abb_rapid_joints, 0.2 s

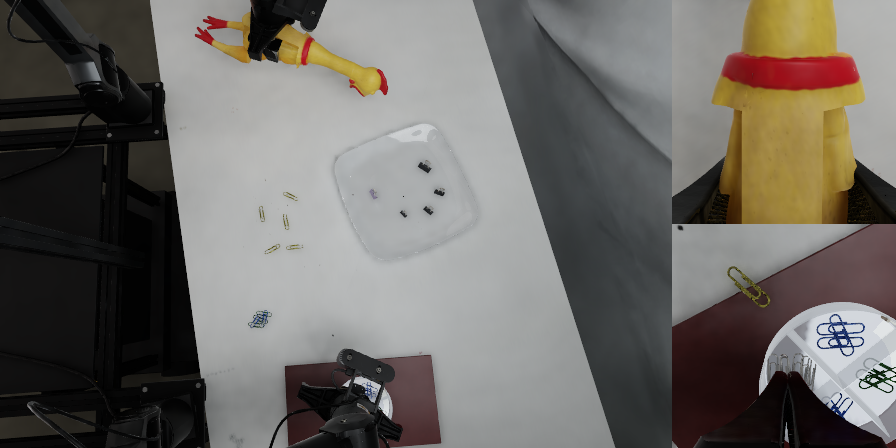R joints -5 104 -58 0 50 -60, 305 -323 52, 0 0 -100, 82 -57 0, 0. L joints 10 99 -69 0 67 33, 315 313 125, 0 0 -100, -52 -86 0, 54. Camera 319 -160 757, 4 19 -98, 98 -21 0
T_ROB_R: MoveAbsJ [-5.1,103.6,-57.7,-0.4,49.8,-59.7], vmax, fine, tool0;
T_ROB_R: g_MoveTo 0.0;
T_ROB_L: MoveAbsJ [9.6,98.7,-69.5,0.2,67.1,33.4], vmax, fine, tool0;
T_ROB_L: g_MoveTo 54.3;

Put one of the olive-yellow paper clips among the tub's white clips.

T_ROB_R: MoveAbsJ [-5.0,103.3,-58.1,-0.5,50.2,-61.3], vmax, fine, tool0;
T_ROB_L: g_MoveTo 50.4;
